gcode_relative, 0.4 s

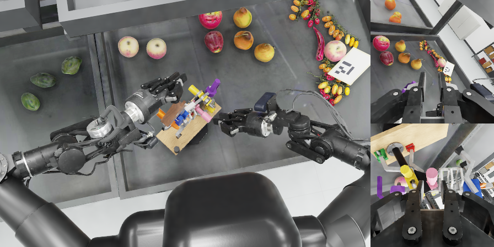R 350 -105 255, 34 74 -58, -57 66 50, 31. L 423 17 461, 61 -71 -35, -44 -67 60, 22. Camera 95 30 1314, 23 -2 -97, -9 -100 0

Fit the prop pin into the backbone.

M2
